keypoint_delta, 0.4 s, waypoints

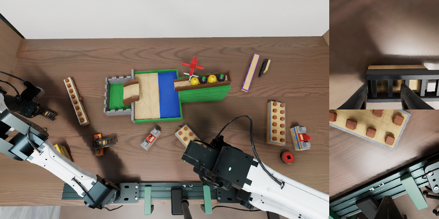R 134 661 21, 0 100 0, 88 0 -48, 0. L -586 772 283, 7 99 15, 91 0 -42, 33. Camera 806, -2 94 34, 100 2 0

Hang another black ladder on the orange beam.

R500500499500500501500500501 L501500500493501502501500498
